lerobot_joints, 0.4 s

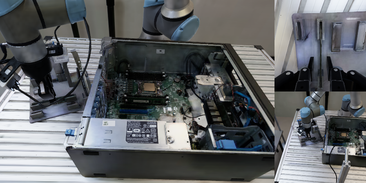R joints 32 -71 115 -134 -90 11, 386 -370 46, 0 0 -100, -94 -35 0, 25. Camera 763 -112 477, -69 5 -72, 2 100 5
{"j1.pos": 31.8, "j2.pos": -71.5, "j3.pos": 115.3, "j4.pos": -134.2, "j5.pos": -90.1, "j6.pos": 11.3, "grip.pos": 29}

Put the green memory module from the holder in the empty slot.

{"j1.pos": 31.9, "j2.pos": -70.7, "j3.pos": 115.9, "j4.pos": -135.4, "j5.pos": -90.1, "j6.pos": 11.4, "grip.pos": 29}
